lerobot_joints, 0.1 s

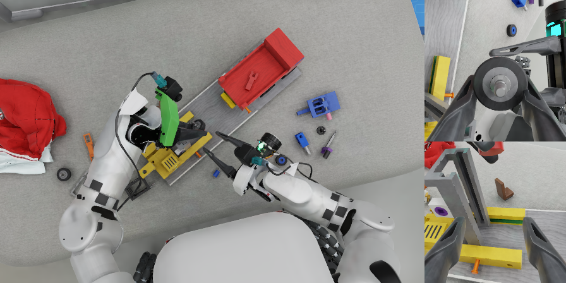R joints -22 -30 53 -7 39 -11 1, 278 -22 115, 73 64 -23, 63 -77 -13, 40. L joints -66 22 -61 29 -99 -14 65, 311 8 154, -11 -76 -64, -58 -47 66, 29. Camera 204 9 1023, 9 -3 -100, -22 -97 1
{"right_j1.pos": -22.2, "right_j2.pos": -30.2, "right_j3.pos": 53.0, "right_j4.pos": -6.6, "right_j5.pos": 38.5, "right_j6.pos": -11.3, "right_j7.pos": 1.0, "right_grip.pos": 97, "left_j1.pos": -66.3, "left_j2.pos": 22.1, "left_j3.pos": -60.8, "left_j4.pos": 29.0, "left_j5.pos": -99.1, "left_j6.pos": -13.8, "left_j7.pos": 64.6, "left_grip.pos": 71}

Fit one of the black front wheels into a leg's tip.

{"right_j1.pos": -23.7, "right_j2.pos": -42.2, "right_j3.pos": 49.5, "right_j4.pos": -15.6, "right_j5.pos": 46.7, "right_j6.pos": -1.1, "right_j7.pos": 1.8, "right_grip.pos": 100, "left_j1.pos": -66.3, "left_j2.pos": 22.1, "left_j3.pos": -60.8, "left_j4.pos": 29.0, "left_j5.pos": -99.1, "left_j6.pos": -13.8, "left_j7.pos": 64.6, "left_grip.pos": 0}
